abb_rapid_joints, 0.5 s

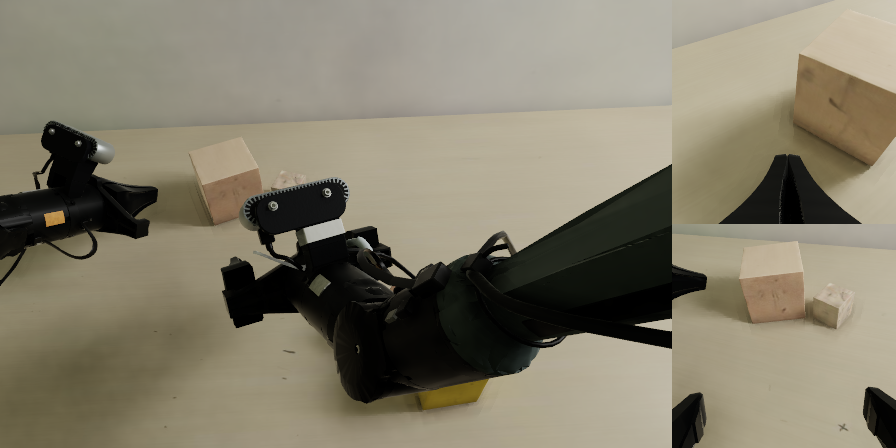R joints 59 115 -47 47 -36 -16, 314 38 108, 75 41 -51, 42 -90 -11, 99. L joints 8 126 -50 49 -45 -17, 464 244 59, 75 -44 -50, -51 -86 -1, 0. Camera 12 -21 482, 68 1 -73, -1 -100 -2
T_ROB_R: MoveAbsJ [58.9,115.3,-47.5,46.8,-35.6,-15.6], vmax, fine, tool0;
T_ROB_R: g_MoveTo 99.0;
T_ROB_L: MoveAbsJ [7.9,125.9,-50.3,49.3,-45.1,-17.2], vmax, fine, tool0;
T_ROB_L: g_MoveTo 0.0;

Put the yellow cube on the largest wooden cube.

T_ROB_R: MoveAbsJ [66.3,103.6,-31.7,64.3,-42.3,-20.1], vmax, fine, tool0;
T_ROB_R: g_MoveTo 99.4;
T_ROB_L: MoveAbsJ [12.9,121.6,-45.1,54.3,-47.7,-17.7], vmax, fine, tool0;
T_ROB_L: g_MoveTo 86.2;
